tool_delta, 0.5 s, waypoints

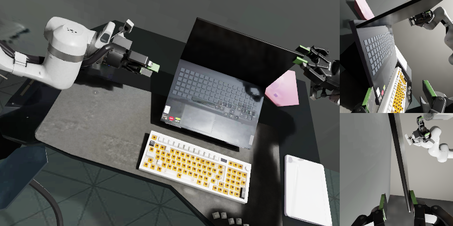R 544 488 623, -94 -2 35, -34 17 -92, 45. L 118 665 609, 97 19 -13, 11 -87 -48, 88. Camera 864, 21 81 55, 97 -25 0

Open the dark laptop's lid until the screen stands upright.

R512450505505504525540 L500500500500500500500
